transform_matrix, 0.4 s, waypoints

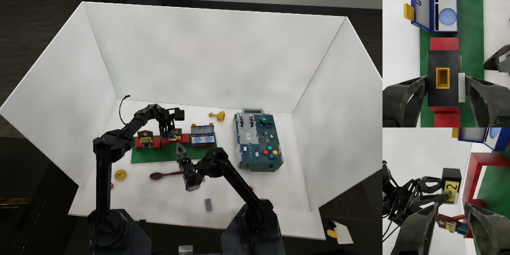R 377 21 110, 97 26 0, 1 -1 -100, 41. L 456 46 125, 0 -35 -94, -100 -1 1, 51. Camera -167 -8 1059, 57 -4 -82, -6 -100 1
right matrix: 0.260 0.007 0.965 0.377 -0.965 -0.012 0.260 0.021 0.014 -1.000 0.003 0.110; gripper: 0.041
left matrix: 0.009 -1.000 -0.002 0.456 -0.937 -0.008 -0.349 0.046 0.349 0.005 -0.937 0.125; gripper: 0.051

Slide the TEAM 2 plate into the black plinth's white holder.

right matrix: 0.235 0.013 0.972 0.382 -0.972 -0.006 0.235 0.012 0.008 -1.000 0.011 0.112; gripper: 0.042
left matrix: 0.009 -1.000 -0.003 0.456 -0.937 -0.007 -0.349 0.046 0.349 0.006 -0.937 0.125; gripper: 0.009
